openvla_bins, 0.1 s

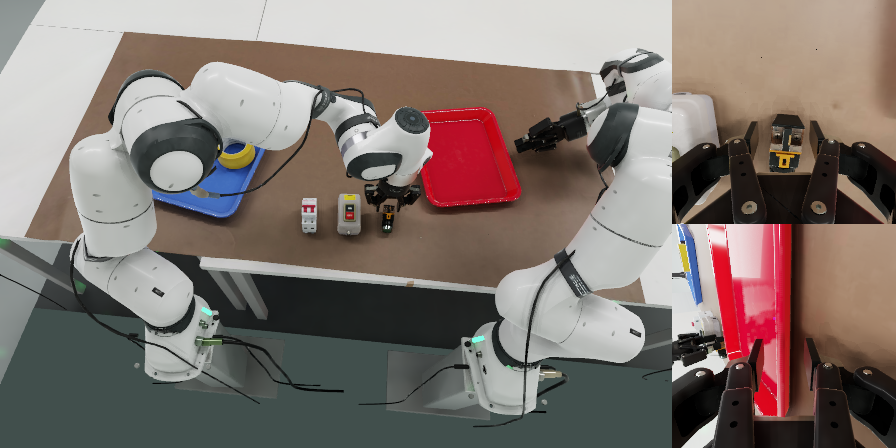R 531 -225 1180, -85 31 42, 51 34 79, 35. L 139 -44 1093, -2 46 89, 100 2 1, 52. Camera 988, 2 -45 -89

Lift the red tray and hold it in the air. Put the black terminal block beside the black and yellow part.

128 128 128 128 128 128 103 128 128 128 128 128 128 151
